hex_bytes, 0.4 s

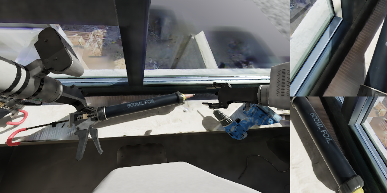R 272 347 162, -48 81 34, 28 -23 93, 64. L -182 353 131, 14 97 19, 57 8 -82, 64. Camera 501, 6 92 40, 100 -6 0

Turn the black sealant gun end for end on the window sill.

86F7D38CE8797BB7230008D888C89F7DA7988BF000
